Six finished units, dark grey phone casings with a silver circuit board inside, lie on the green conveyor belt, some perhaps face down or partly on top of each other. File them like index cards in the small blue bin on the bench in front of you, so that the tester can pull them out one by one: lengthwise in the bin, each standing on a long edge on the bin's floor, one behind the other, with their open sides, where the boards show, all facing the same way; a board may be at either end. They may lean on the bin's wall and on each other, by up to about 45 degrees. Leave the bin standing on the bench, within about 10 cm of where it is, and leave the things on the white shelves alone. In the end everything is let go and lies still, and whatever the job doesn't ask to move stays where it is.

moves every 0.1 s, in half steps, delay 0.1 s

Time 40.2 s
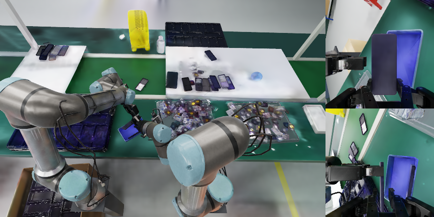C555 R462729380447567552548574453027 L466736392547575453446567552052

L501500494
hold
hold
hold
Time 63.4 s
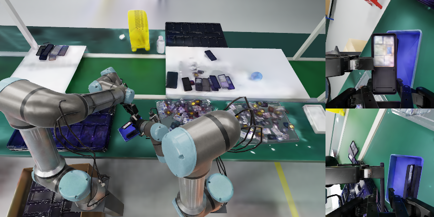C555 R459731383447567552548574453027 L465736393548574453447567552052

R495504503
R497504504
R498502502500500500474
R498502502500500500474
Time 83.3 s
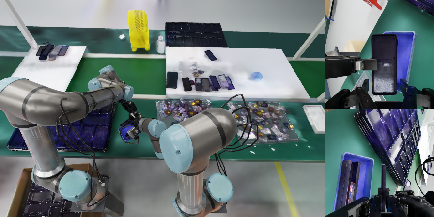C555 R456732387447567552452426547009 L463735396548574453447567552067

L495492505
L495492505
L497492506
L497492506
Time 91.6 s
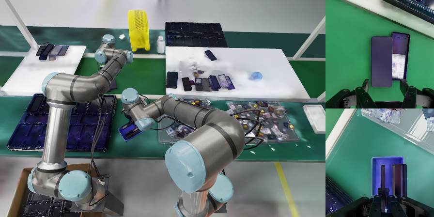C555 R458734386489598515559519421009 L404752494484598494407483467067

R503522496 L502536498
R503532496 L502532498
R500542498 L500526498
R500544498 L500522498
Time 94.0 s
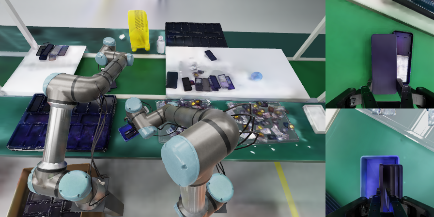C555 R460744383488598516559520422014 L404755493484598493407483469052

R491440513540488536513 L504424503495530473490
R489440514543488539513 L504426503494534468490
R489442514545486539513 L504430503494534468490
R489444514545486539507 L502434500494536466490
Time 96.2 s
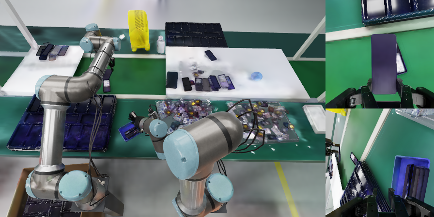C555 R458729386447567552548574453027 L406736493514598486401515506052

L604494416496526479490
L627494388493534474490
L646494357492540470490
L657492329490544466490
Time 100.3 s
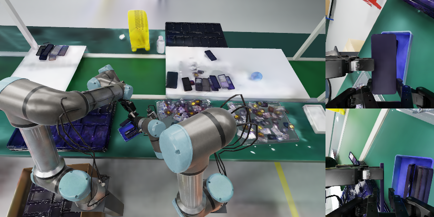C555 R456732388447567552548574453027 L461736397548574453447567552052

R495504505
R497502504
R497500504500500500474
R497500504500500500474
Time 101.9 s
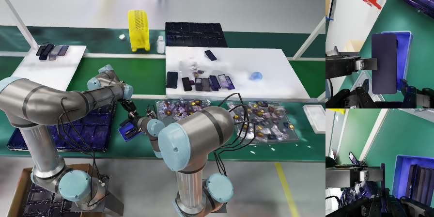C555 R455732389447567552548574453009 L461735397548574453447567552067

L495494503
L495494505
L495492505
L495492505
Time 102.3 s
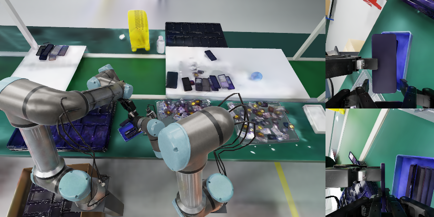C555 R455732389447567552548574453009 L461735398548574453447567552067

L495492505
L495494503
L495494503
L498496502
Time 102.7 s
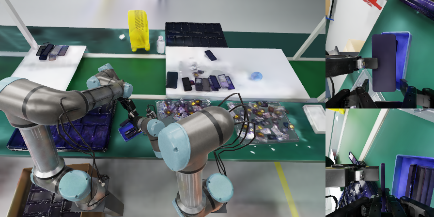C555 R455733389447567552548574453009 L461734398548574453447567552067

L498496502
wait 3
L493500513501498504500
L480508549502490513500
L458520604503478527500
L425534667506462542500
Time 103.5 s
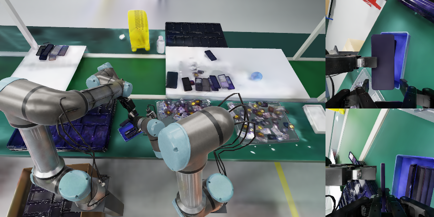C555 R455733389447567552548574453009 L459734401547575454445566552067

L389544729509446557500
L403538695509452549500
L373542728512440555500
L342544753515428560500
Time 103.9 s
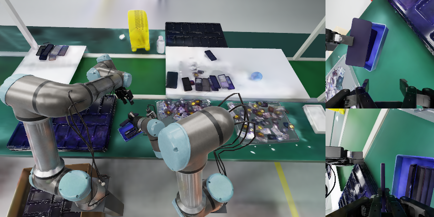C555 R455733389447567552548574453009 L449738423539585464425551542067

L367536707513440549500
L334536729516430554500
L374526667513448539500
L344526688516436544500
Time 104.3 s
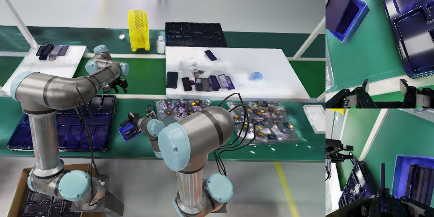C555 R455733389447567552548574453009 L432742450526594478407531522067

L320524696520428547500
L352520657517442538500
L340516655519438538500
L352514633518444534500
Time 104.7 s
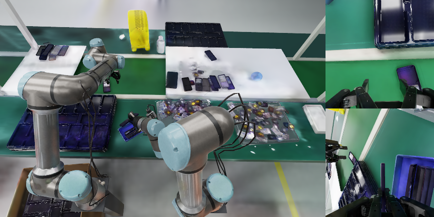C555 R455733389447567552548574453009 L413744472513599491401512498067

L376510606515452527500
L412508575511466518500
L447508545506480511500
L471508523503490505500
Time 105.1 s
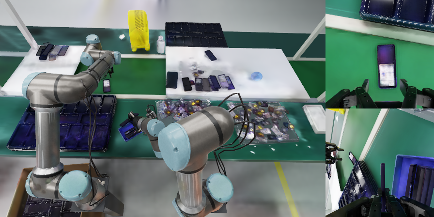C555 R455733389447567552548574453009 L398745485502600499402501479067

L488506512
L495506505
L498506502
L500506500
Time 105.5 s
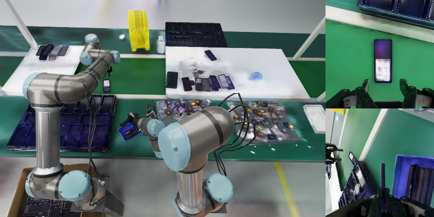C555 R455733389447567552548574453009 L396745487500600500403500476067

L500504500
hold
hold
R502500500490504490492
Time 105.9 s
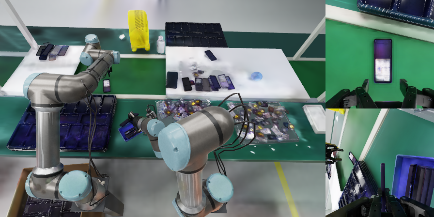C555 R455733389447567552548574453009 L395746488500600500403500475067

R502502498479506482492
R502502498469510472492
R503502496462512466492
R503502494457512461492
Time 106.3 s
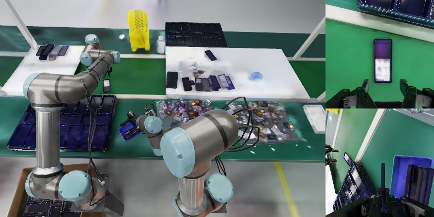C555 R455733389453574548551567447009 L395746487500600500403500475067

R505500495455512461492
R505500493455512459492
R505500493455512459492
R505498493455514459492
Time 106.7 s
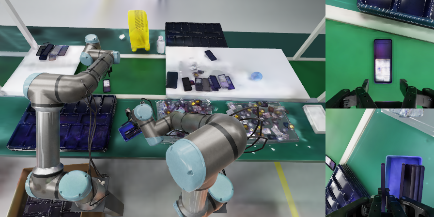C555 R455733389466587537557550435009 L395746487500600500403500476067

R505498493455514459492
R505500495465510469492
R503500494476506479492
R503502496486504487492
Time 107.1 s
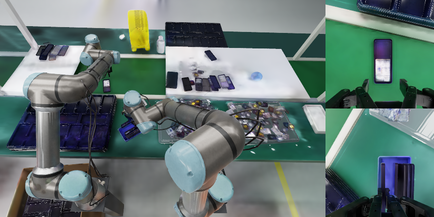C555 R456733388484597520559525424009 L395746487500600499403500476067

R501502496493502493492
hold
hold
hold
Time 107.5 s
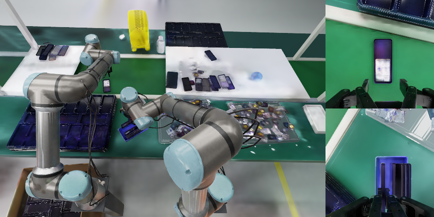C555 R456733388488598516559520422009 L395746487500600500403500476067

hold
hold
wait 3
R502508498 L500514500
R503516496500502502492 L500526500
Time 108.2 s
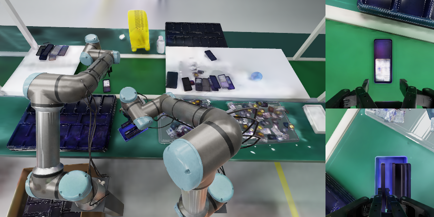C555 R456733388489598516559519422009 L395746487500600500403500476067

R503522494 L500536500
R503520494 L500548498
R503514496 L500554498
R502508498 L498554498
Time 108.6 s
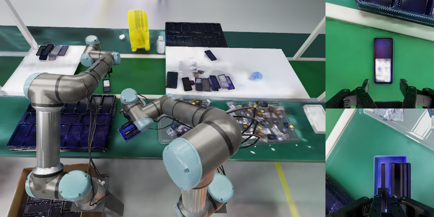C555 R456735387488598516559520422009 L395748488500600500403500476067

R502504498 L498554498
L498554498
R502514500 L498546498
R500524500 L498538498
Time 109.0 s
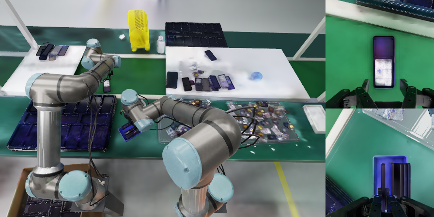C555 R456736387488598516559520421009 L395754488500600500403500476067

R500536500 L500532498
R500536500 L500526498
R500540500 L498522498
R500542500 L498518498
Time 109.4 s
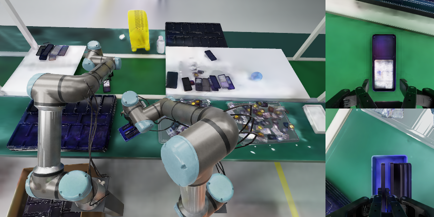C555 R456740387488598516559519421009 L395757488500600500403500476067

R500538500 L498516498
R500534498 L498514498
R503528496 L498512498
R503522494 L498510498
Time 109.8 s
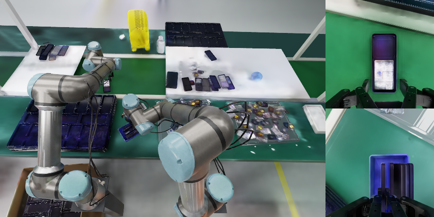C555 R456744387488598516559519421009 L395758488500600500403500476067

R505518495 L499510496
R503512494 L498508498500500500468
R503508496 L500506498500500500468
R502506498500500500514 L500504498500500500468
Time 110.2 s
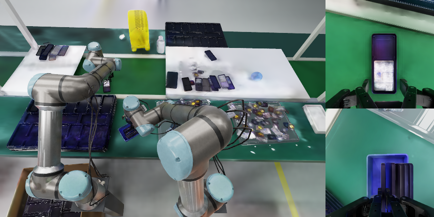C555 R457747386488598516559519421009 L395759488500600500403500476067

R500504498500500500505
R500502500500500500505 L500500500500500500483
R500500500500500500505 L500498500500500500483
R503496496 L500492500500500500483
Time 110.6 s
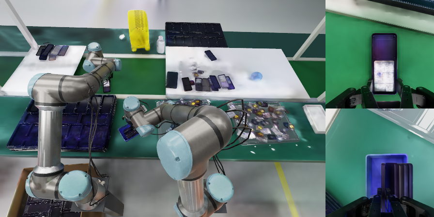C555 R457747386488598516559519421015 L395760488500600500403500476052

R506490491500500500495 L500488500
R511476486 L500470500
R513464484 L500454500
R508452489511496508500 L502438502499510494490
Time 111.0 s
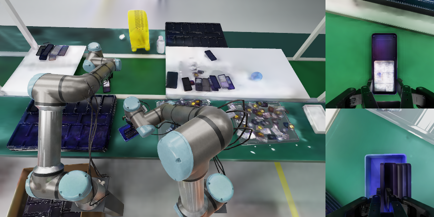C555 R458747385488598515559519421014 L395759487500600499403500476052

R502446498523494519500 L501426504496520487490
R497442506533490529513 L504424503496528479490
R494442511540488534513 L502424502495534475490
R493442513544486537513 L504426503493536472490
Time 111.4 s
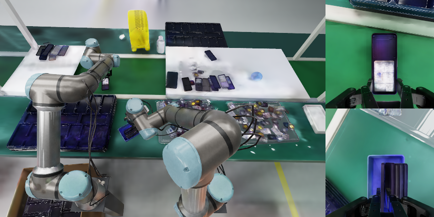C555 R458741384482596522559529424014 L395752487505600498402504482052

R493444513545486539513 L502428502493538470490
R493446513547486540507 L502434502493538470490
R494448511547486540500 L502442500493538470490
R494450511547486540500 L502446500493538470490
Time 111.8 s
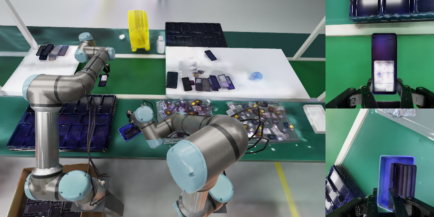C555 R457735386465586538556551435027 L396744487516598493401516497052

R494454509547486540500 L502450500493540470490
R497468506535488531500 L502462500494530477490
R499478504524492521500 L502474500497520483490
R500486502514496511500 L502484500498512491490
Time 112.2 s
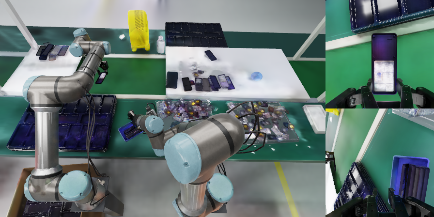C555 R456730388450571550550570449027 L396739487526596487404527511052

R500492500507498505500 L500490500499506496490
R500496500 L500494502
L500496502
hold
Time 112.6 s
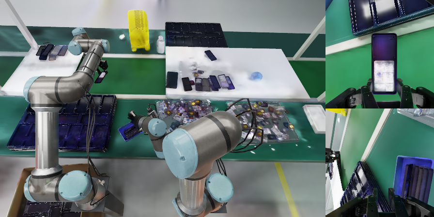C555 R456728388447567552548574453027 L396737487528595485406530515052

hold
hold
hold
hold
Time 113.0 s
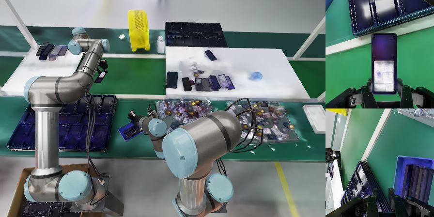C555 R456728388447567552548575453027 L396737487528595485406530515052

L509500496
L532498482499506496490
L569496458498512491490
L611490430497522485490
L651488394496530479490
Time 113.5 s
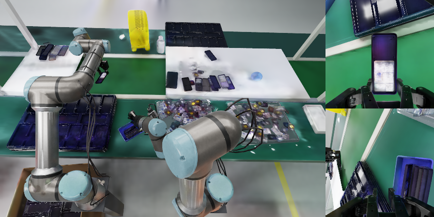C555 R457729388447567552548574453027 L399737485529594484407532516052

L682488358495538475490
L704488319493542470490
L661490350494534477490
L664490324493536474490
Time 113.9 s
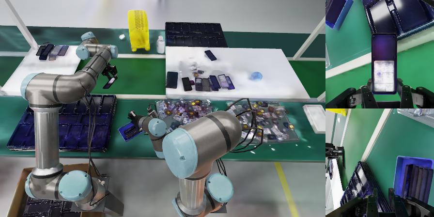C555 R457728388447567552548574453027 L420736470535591477413541528052

L663492297493538472490
L628494333494530477490
L629494305493534474490
L623496283493534472490
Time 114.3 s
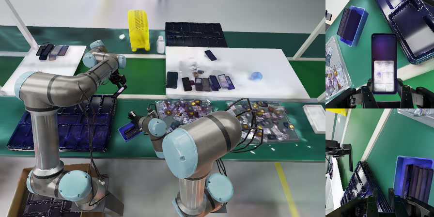C555 R456728388447567552548574453027 L438736449541586469423551539052

L622498259492536470490
L592498306494528477490
L580500306494528478490
L563502319494524480490
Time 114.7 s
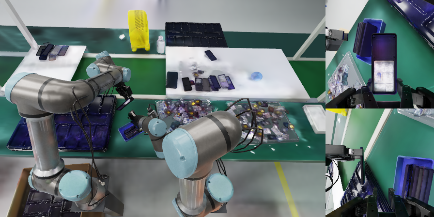C555 R456728388447567552548574453027 L452735424545580460435560547052

L552502333495522483490
L540502365497518485490
L526500407498512489490
L514500446499508494490
